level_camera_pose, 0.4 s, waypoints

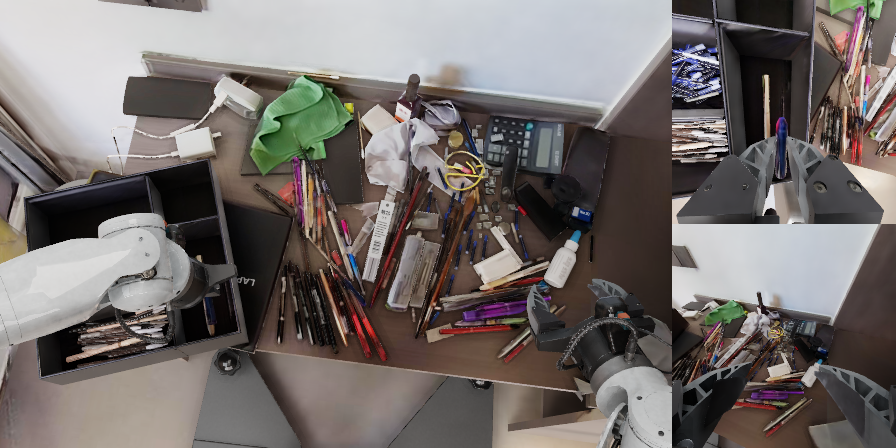R 315 913 210, -13 59 80, 99 2 14, 79. L -200 1027 234, 14 99 8, 96 -15 22, 10. Camera 1148, 0 95 32, 100 0 0
R579728303487559580599502514079 L450757309514599508596485522010

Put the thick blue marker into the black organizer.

L450769308515599506597484521000
